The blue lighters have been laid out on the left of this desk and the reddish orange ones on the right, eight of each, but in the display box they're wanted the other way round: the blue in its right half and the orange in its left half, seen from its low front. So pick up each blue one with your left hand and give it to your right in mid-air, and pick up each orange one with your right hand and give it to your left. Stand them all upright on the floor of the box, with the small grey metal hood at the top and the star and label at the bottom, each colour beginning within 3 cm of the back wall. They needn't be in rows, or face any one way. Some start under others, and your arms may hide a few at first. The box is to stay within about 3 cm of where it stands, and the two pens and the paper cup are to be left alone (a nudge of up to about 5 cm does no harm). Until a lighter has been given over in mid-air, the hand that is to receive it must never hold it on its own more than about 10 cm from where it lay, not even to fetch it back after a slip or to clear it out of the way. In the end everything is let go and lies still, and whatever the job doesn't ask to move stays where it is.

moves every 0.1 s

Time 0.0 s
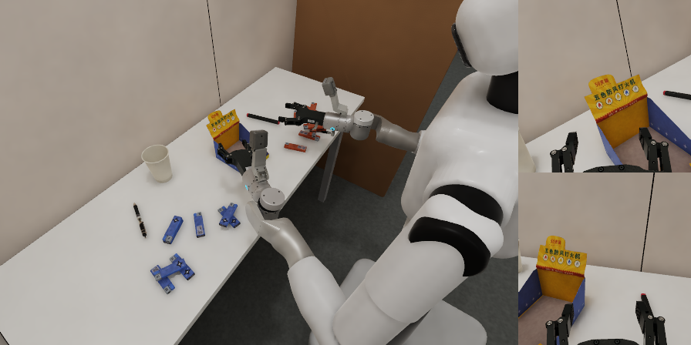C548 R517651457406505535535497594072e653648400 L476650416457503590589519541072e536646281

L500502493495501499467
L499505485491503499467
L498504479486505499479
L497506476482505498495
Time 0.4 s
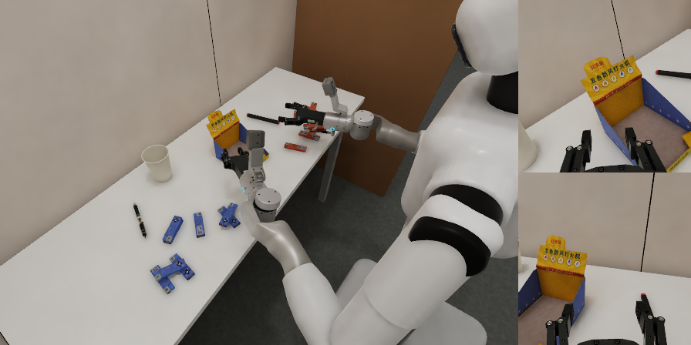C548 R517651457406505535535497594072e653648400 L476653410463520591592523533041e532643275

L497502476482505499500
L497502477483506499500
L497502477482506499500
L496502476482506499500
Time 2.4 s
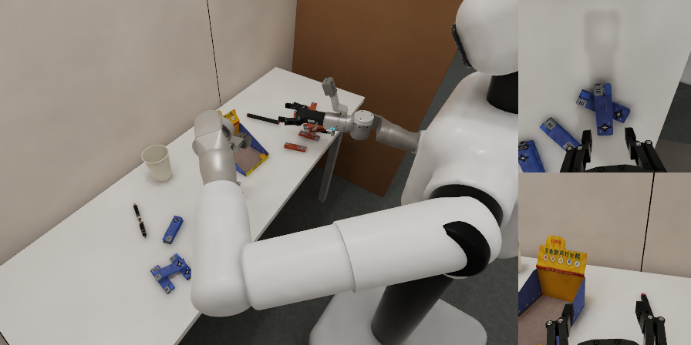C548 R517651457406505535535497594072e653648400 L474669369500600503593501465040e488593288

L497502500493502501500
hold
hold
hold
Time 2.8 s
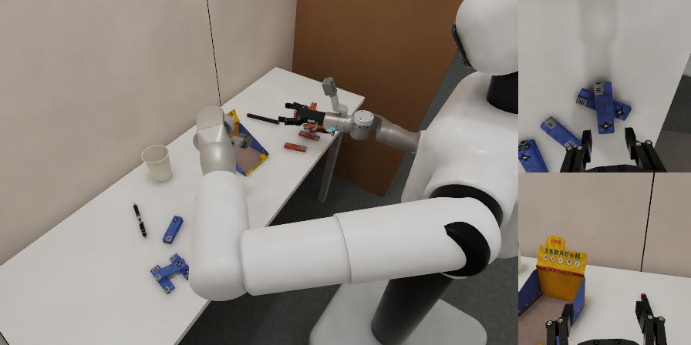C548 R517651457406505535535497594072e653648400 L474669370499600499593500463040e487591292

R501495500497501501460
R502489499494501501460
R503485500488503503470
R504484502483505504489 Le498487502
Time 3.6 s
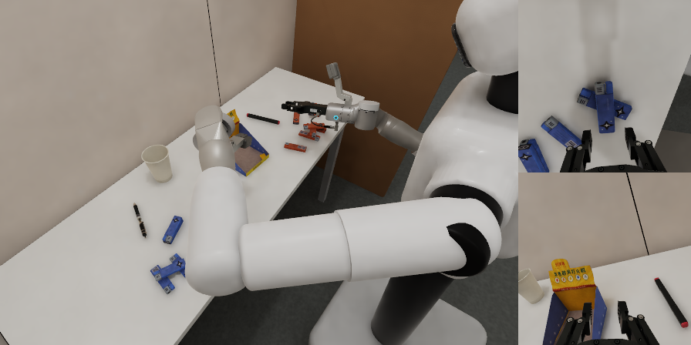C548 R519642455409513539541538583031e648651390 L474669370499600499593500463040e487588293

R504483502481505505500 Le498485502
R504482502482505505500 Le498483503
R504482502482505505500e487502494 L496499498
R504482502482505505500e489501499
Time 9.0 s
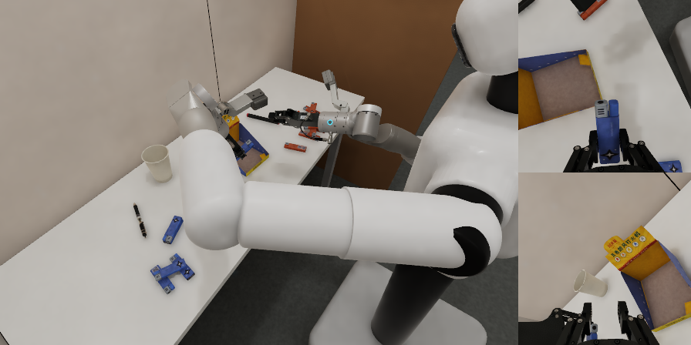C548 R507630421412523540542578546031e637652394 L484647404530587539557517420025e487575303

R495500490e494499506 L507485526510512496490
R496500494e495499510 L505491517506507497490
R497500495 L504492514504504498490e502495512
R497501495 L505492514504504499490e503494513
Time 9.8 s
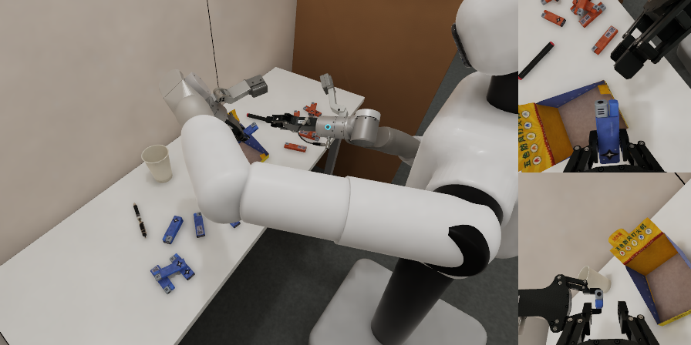C548 R505630417412523540542578546031e635652397 L487640415540580545545525415025e489575313

R499501498 L503498505501501499490
R499501498 L503497506501502499490e502493507
R498501497 L503496507e503492508
R498500497e495499506 L500496506501501501490
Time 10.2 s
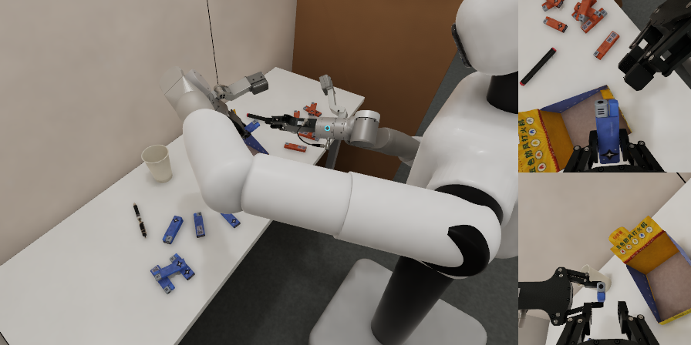C548 R504631416412524540542578546031e634652398 L489639417541579545544526414025e489574315

R498500498e496498509 L501497504
L501499503
L500499502
hold
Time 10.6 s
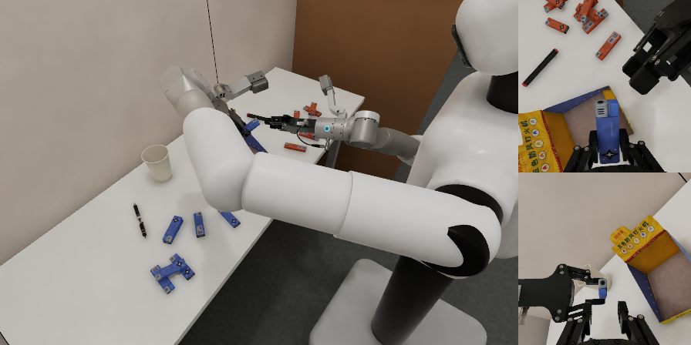C548 R504630416411523540542578546031e633651400 L488639418541579545544526414025e490574316

hold
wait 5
R495501502
R490501504
R485501506
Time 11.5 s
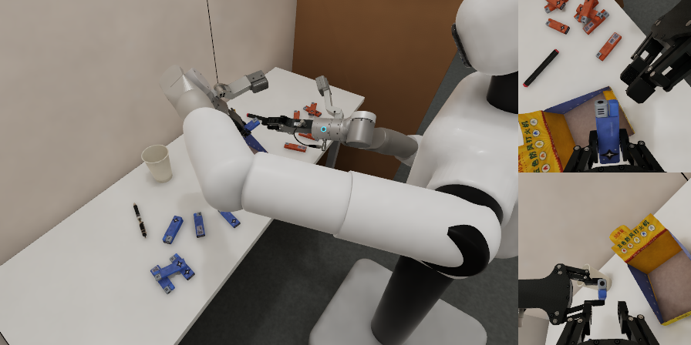C548 R501632416411524540542578546031e631651400 L489639418541579545544526414025e490574316

R483501509
R485501511
R487501511e488497510
R492500508e491496512 Le501492502
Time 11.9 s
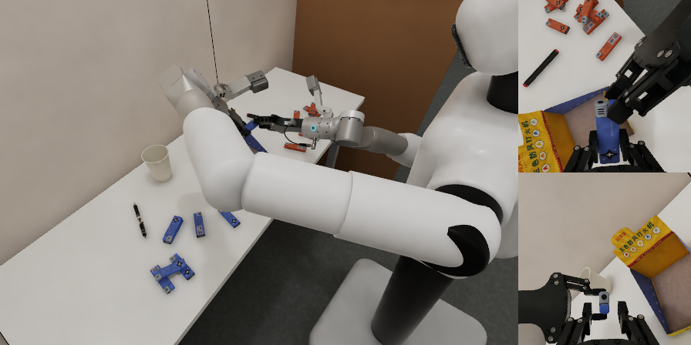C548 R495633419412524540542578546031e627650402 L489639418542579546544526414025e490574316

R495500504 Le502491502
R497500501500500500469 L497501499
R498500501499500500469
R499499500499500500482
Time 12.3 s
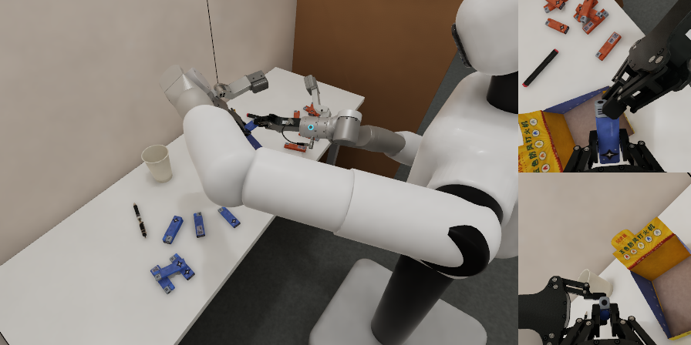C548 R494633420412524540542578546011e626650404 L488639418541579545543526414025e490572316

R500499500500500500489e499499504
R500499501500500500489e499499505
R500499500500500500489
L501500499500500500516
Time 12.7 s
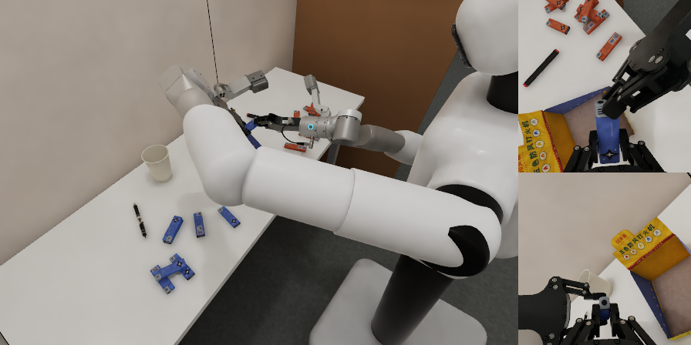C548 R494633420412524540542578545011e625650404 L489639418541579545544527414025e490571316

L500499499500500500516
L496492495500500500513
L491486490
R503499502 L485484482e499486488
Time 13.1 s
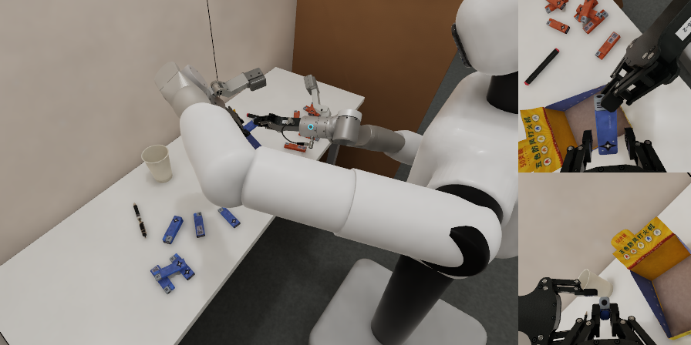C548 R495632420412524540542578545011e626649405 L487635415542579545544527414039e490570314

R506500504e506498509 L483486476499500501500e498485484
R504502507501500499490e505497510 L480496469497499503500
R501502508 L482503469497499503500
R499503509502499496490 L483508467496499503500
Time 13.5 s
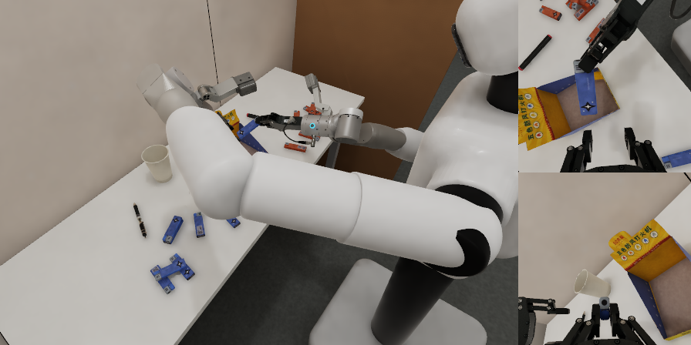C548 R496634421412526539543577547011e627649408 L479634404539582543543525413039e489566307

R499503511503499494490 L484510467495499503500
R499501514504500493490 L485511468495499504500
R498502514504499492490 L485511468495499504500
R497501514504499492490 L485510468496499504500
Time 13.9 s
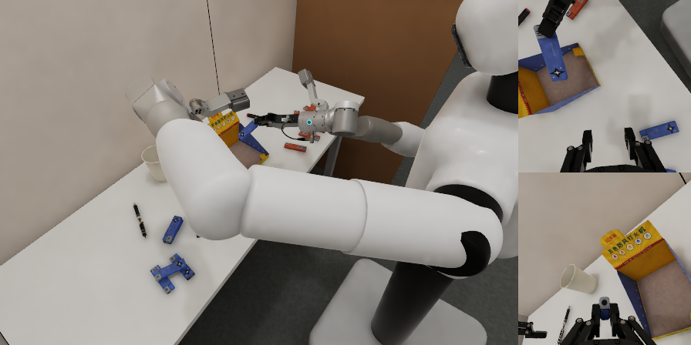C548 R495636424414534538550569552011e624647411 L473638391533587537543521412039e488564299

R498500515504499492490 L484511468495498504500e502490485
R498501513504499492490 L484511468495498503500e502490487
R498501514504499492490 L484511467495499504500
R497501513504498492490 L484511467495499504500
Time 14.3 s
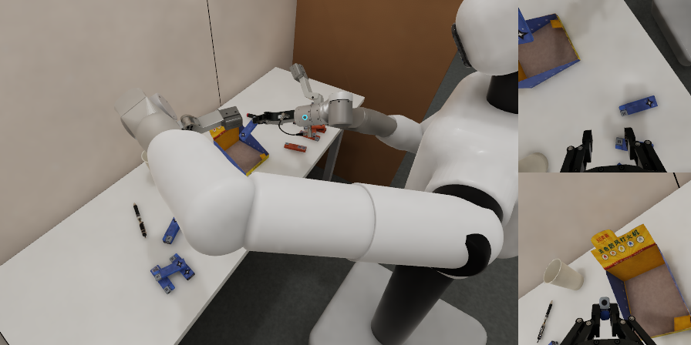C548 R494637427417542537556560557011e620645415 L466643378528591532544518412039e489562293

R497500515504499492490 L485510468495499504500
R498501515504499492490 L485511468495499504500
R497500513504499492490e487496501 L485511468495498503500
R497500513504499491490e486496500 L485511468495498503500
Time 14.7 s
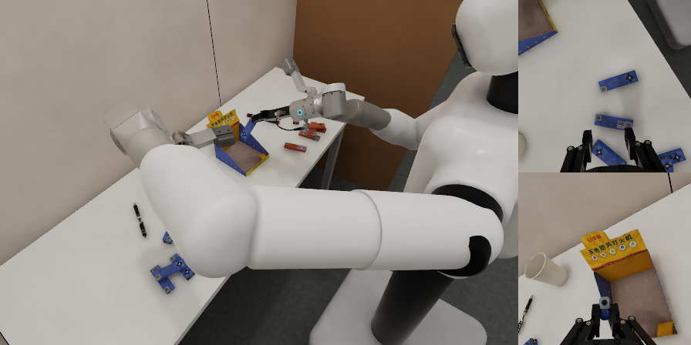C548 R493639431422551537561548563012e615642418 L460647365522594525545514412039e489562287

R497500512504499492490 L485511468495499504500
R497500513504499492490 L486511468496499504500
R497501512504499492490 L485511468496499504500e501508482
R497500512504498492490 L485511468495498503500e501510483
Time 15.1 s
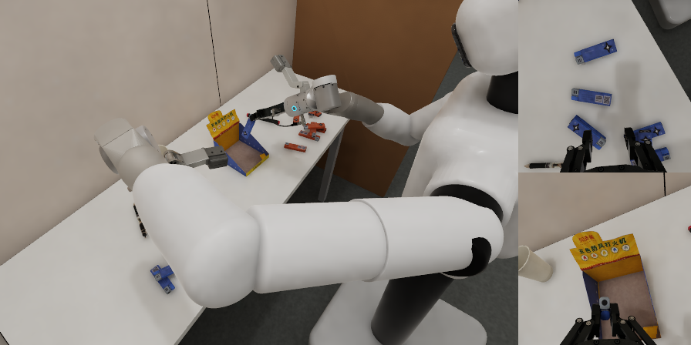C548 R492640434428558538565536567012e610639419 L453652352516597519545510411039e490563281

R497501511504498492490 L487511470496498503500
R497501512504499492490 L486511469496498504500
R496502511504499491490 L486511469495499503500
R496502510504498491490 L486511470495499503500
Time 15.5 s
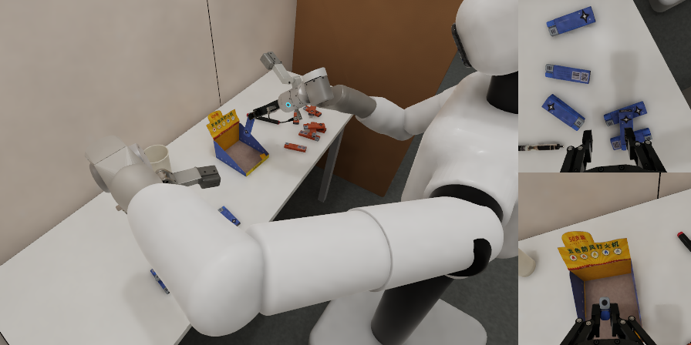C548 R491641438435565540567523571012e605636422 L447656340510599512546506411039e490565277

R496501508503498492490 L486511470496498504500
R498501505502499495490 L491508481498499502500e501508490
R498501505502499495490 L494507485497499502500e501508493
R498503506503498493490 L493508486497499503500
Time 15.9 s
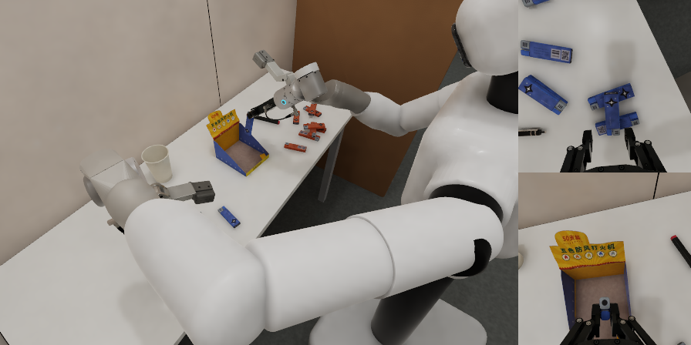C548 R490642440440569541567515573012e601633422 L443659331505600508547504412039e491567274

R497501505503498495490 L496507488497499502500
R498502505502499495490 L497507490497499501500
R498503505502499494490 L497508490497499502500
R499501507502500495490 L497508491497499502500
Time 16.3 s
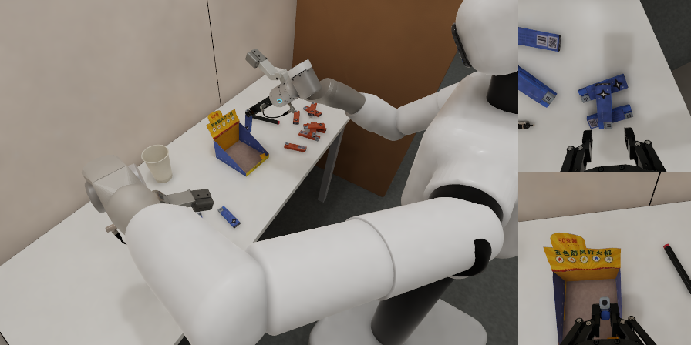C548 R489642443444571543565505576012e597633417 L441662327502600504548502412039e491567273

R499506503499500495490e485508466 L499508495498499501500
R499506505499500496490e491500486 L500508497498499502500
R499504507500500497490 L500508498497500502500
R499502508500501498490 L502508499e499507500
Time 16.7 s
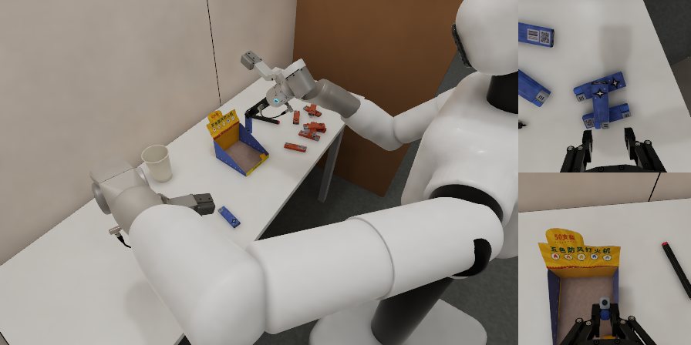C548 R488644444448574543564501576012e593634410 L441664326500600500548500412039e491568273

R498502509500501498490 L501509499e499508499
R499501506 L501506500
R500499504e501497508 L500502499
R501499503e502498508
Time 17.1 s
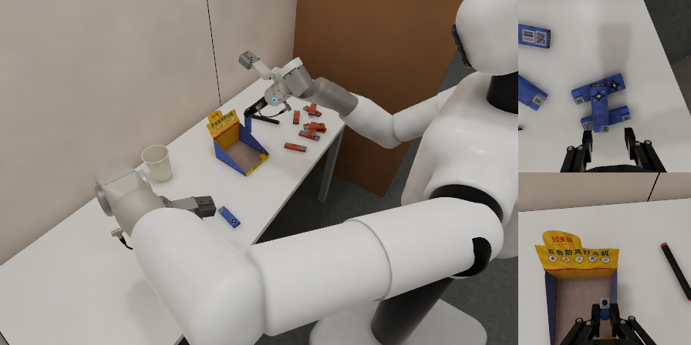C548 R488644445449574543565500576012e592633411 L441666326500600500548500412039e490570273

R501500503e502498507
Re502499505
hold
R495506506500499500490 L499509502
R489512510 L498517504
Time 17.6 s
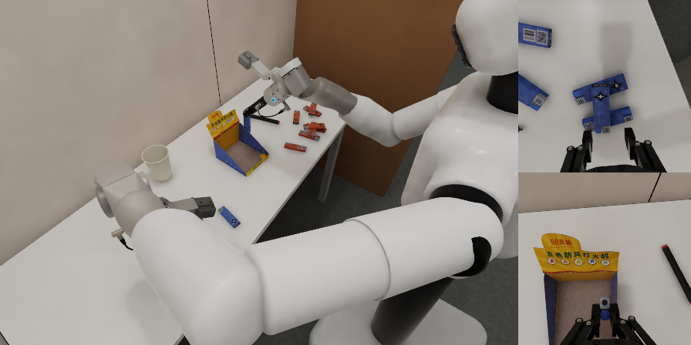C548 R486646447449574543564500577012e592632413 L440668327499600501549501413039e490570274

R485519516 L499526504
R482522516e499482526 L499530504
R486528515e501485524 L501528501
R491530514 L501524499
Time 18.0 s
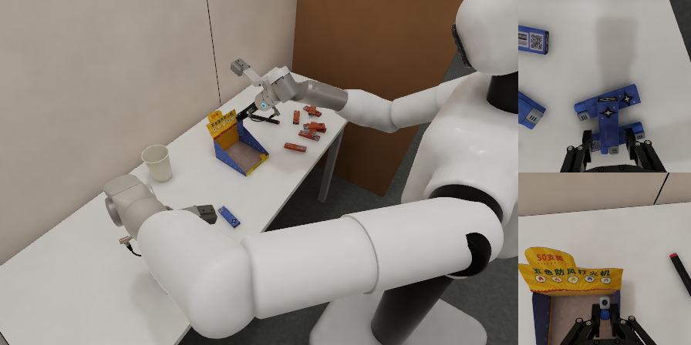C548 R480656452448574543564501577012e592627420 L440679329499600501548501413039e488574279

R495533506 L501516498
R498532503 L501511498e500509500
R500524502 L500506499499501500461e500508498
R501517501 L501503500500500500461
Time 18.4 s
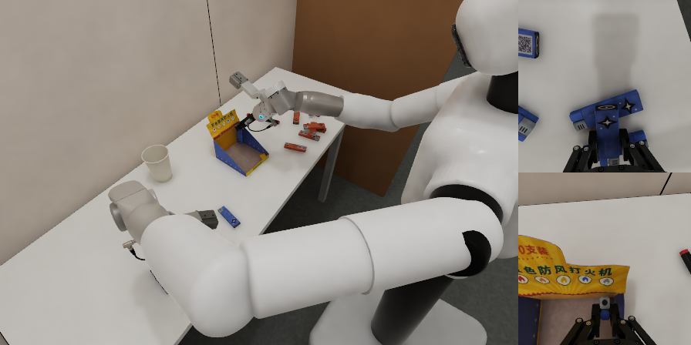C548 R478666454449574543564500577012e592627421 L440682328499600500548500412025e488577279

R500509500e502497507 L501501500500500500474
R501507500e502496508 L501501499500500500476
R501502503 L501501499500500500476
R500502501 L500501500500500500476
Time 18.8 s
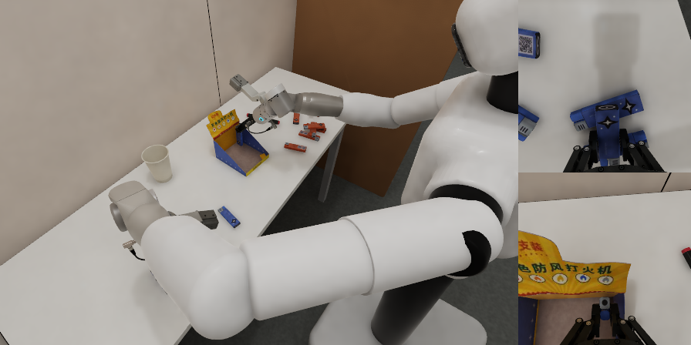C548 R478668454449574543564500577012e593626423 L440682328499600500548500412025e488577279

L500492500
L501482499
R500501499500499500514 L502473505501501501490
R500501499500499500507e501496506 L505469511501503502490
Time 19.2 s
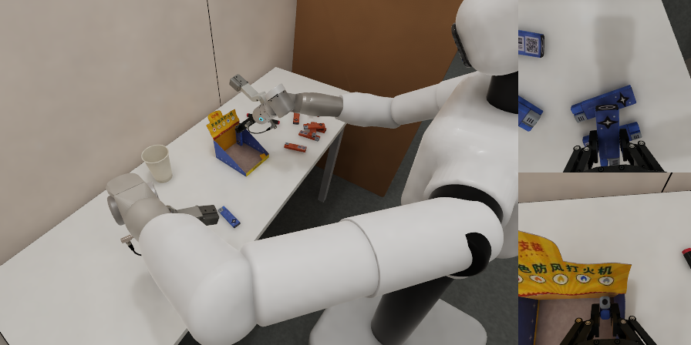C548 R478668454448574543564500577016e593626423 L441675329499600499547500412025e489574276

R501501499500500500505e501496506 L511473521503507505490
R500498502 L515479527504510507490
R500491499 L519485529504513507490
R501484498 L520487530505515509490
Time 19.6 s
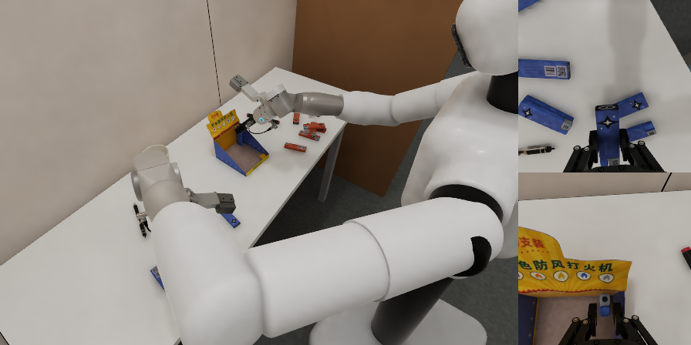C548 R479667453449574543564499577019e593626424 L447668339489599505532508406025e490571273

R501477499499500501511 L521489530505517510490
R502475499499500501511 L522490530505517509490
R503475496497497501507 L521491529505517509490
R504476493495495501500 L521491529505517510490
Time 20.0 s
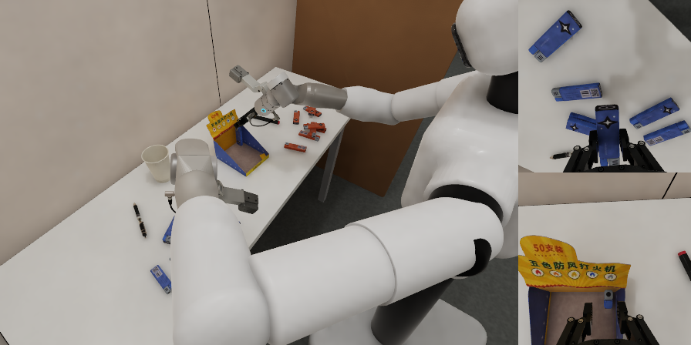C548 R480658451448576539561501579029e594624426 L455664351477596516506518402025e491569271

R505477493494492501500 L522491529505516509490
R505478490492489501500e511489521 L522491529505516509490
R506478489490488502500e513485525 L521491529505517510490
R507479489491487501500 L522492529505517510490
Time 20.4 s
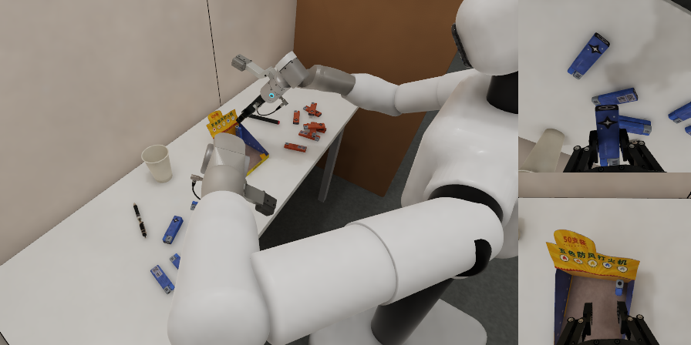C548 R482650446442579520547512588029e598621433 L463661363469591529480524405025e491569271

R507482486491485500500 L522492528504517509490
R506481486490486501500 L522492528504517509490e498504505
R507480488489487501500e512476524 L522491529505517510490e498505505
R507480486489486501500e512472525 L524491530505517509490
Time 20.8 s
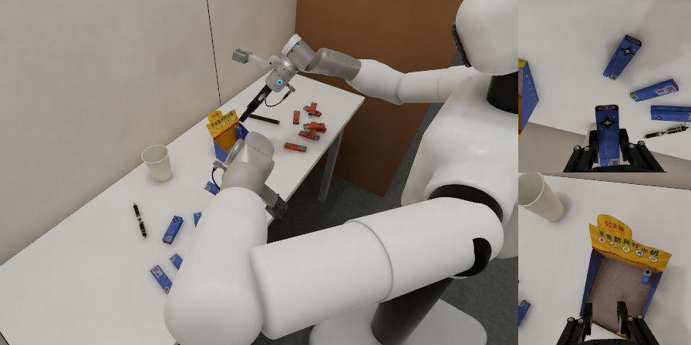C548 R485643438439579493526528593029e601615440 L471657374465583543454525415024e490569273

R509483491491486500500 L523490529505517509490
R509486486490486500500 L522489528505516509490
R508486486490487500500 L522489526504516509490
R509486488491486500500e507457520 L521487527504517509490
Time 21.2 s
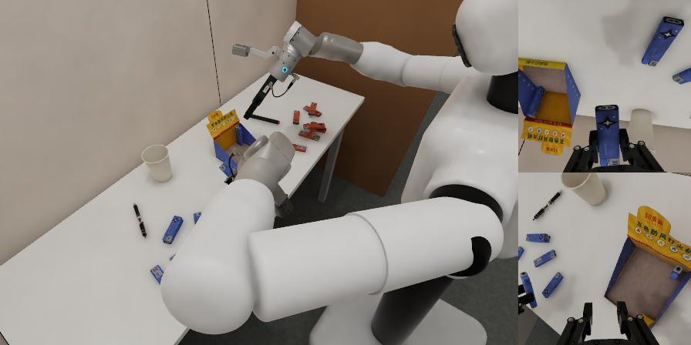C548 R488636430443575468505542590029e604604446 L479653386466575557432522430024e489568277

R509486489491486500500e503458515 L520485527504517510490
R509487491492487499500 L520483526504517510490
R509488489492487499500 L520483525504516509490e498500507
R507489488492489500500 L516484522504514508490e499501506
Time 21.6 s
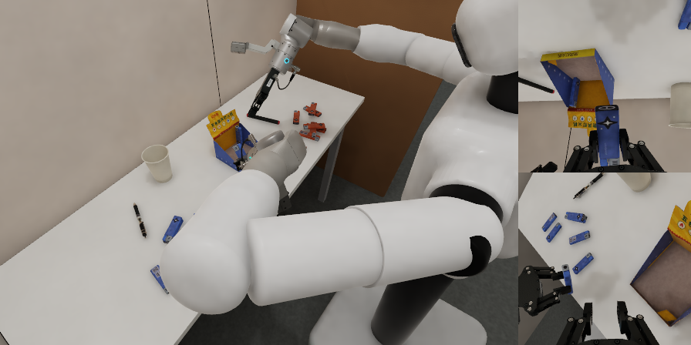C548 R492630424452570447486554583029e603592450 L487646396471567569415515449024e489567281

R504493494495493500500 L513489515503509505490
R504495494496495500500e498478502 L510491512502506504490
R504495493497496500500e500477502 L509490513502506503490
R505497498499497499500 L508490513502505503490
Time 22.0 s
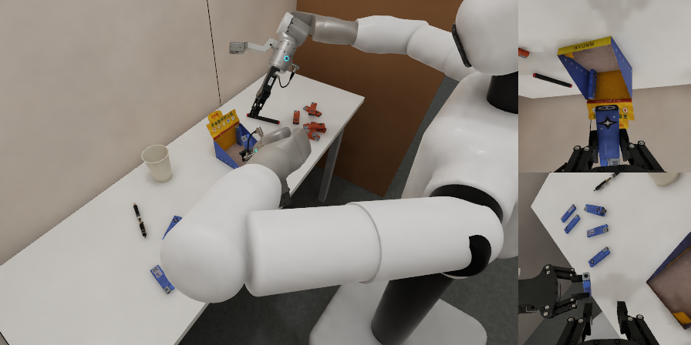C548 R493627420457566439480559578029e602585450 L491643401474563573410512458025e489566283

R504496498498498500500 L505491510501503503490
R502497497498498500500 L504492508501503502490
R501499499e500486501 L502495505
R501498499e502484501 L501496504
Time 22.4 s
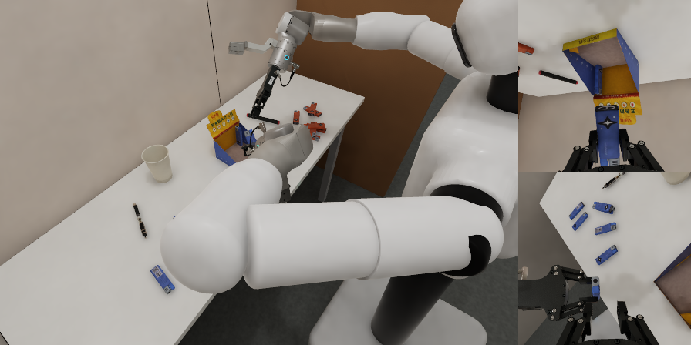C548 R494626418459565436477561576029e601582450 L493641403475562574408510461025e488566285

R503498500500500500500 L503495505501501501490
R504497498499499501500 L503494506501502502490
R504496497 L503494506501502502490
R502497498499499500500e501486500 L502495505
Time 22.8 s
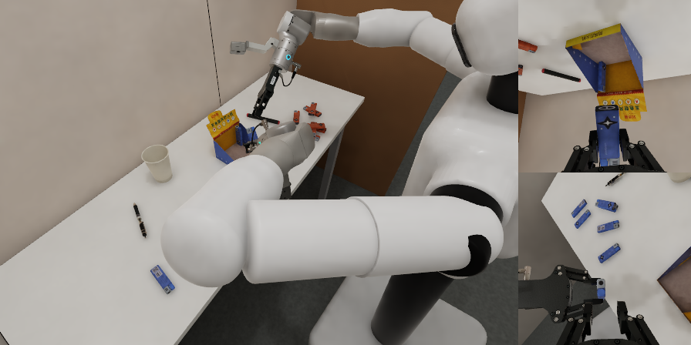C548 R495625416460564435476562575029e602580450 L494640405476561575408509463025e488565286

R501497500e500486500 L501497503
R500501504 L500498502
R500501503 L499498501
R500500502 L499498501
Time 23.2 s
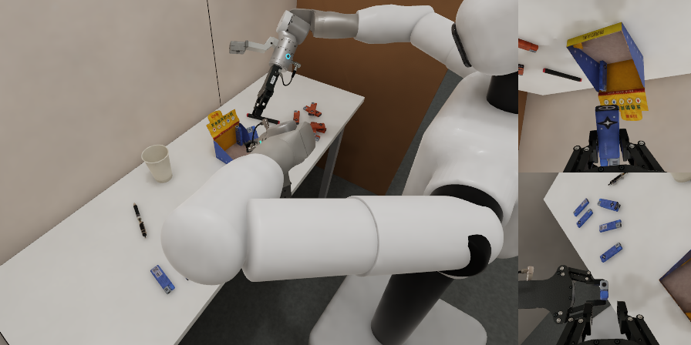C548 R496625416460564434475561575029e602577450 L494640406476561575407509463025e488565286

R500500502 L499498501
R500500503 L499498501
hold
hold
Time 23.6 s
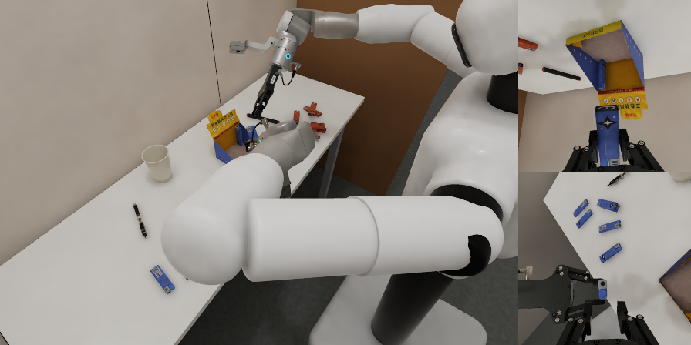C548 R495625417460564435476561575029e602577450 L494639406476561576407509463025e488565286

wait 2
R499504496
R497508492
R495512487
R493512483
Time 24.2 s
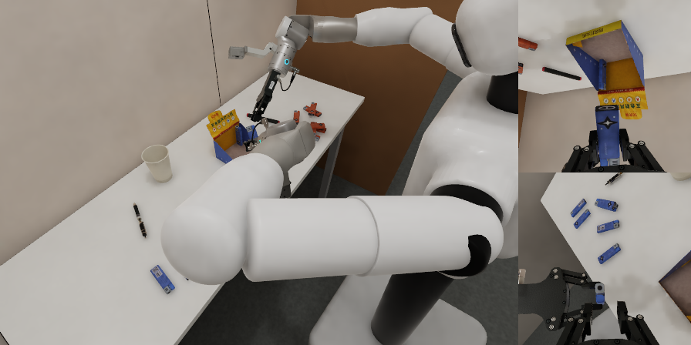C548 R494629414460565435477561575029e601578449 L494639406476561576407509463025e488565286

R493509484e493497496
R494507487e493494496
R497508494
R498505496
